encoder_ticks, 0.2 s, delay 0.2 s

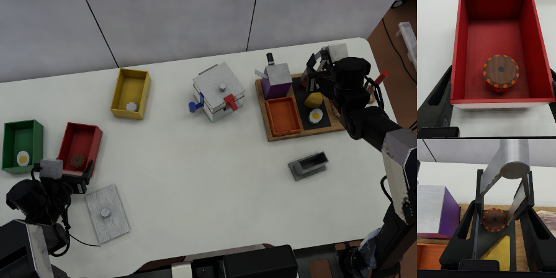R joints 6 110 -68 -13 -3 2, 498 -287 135, 86 2 -51, 4 -100 2, 41. L joints 23 104 -18 -56 -34 19, 359 382 41, 86 -24 -45, -28 -96 -1, 82. Camera 71 65 922, 32 -5 -95, -15 -99 0
2119,3298,1276,1901,2015,2074,41,2309,3236,1839,1409,1658,2269,82

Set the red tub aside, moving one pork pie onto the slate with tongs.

2121,3312,1302,1870,2011,2071,56,2311,3242,1843,1398,1658,2270,97
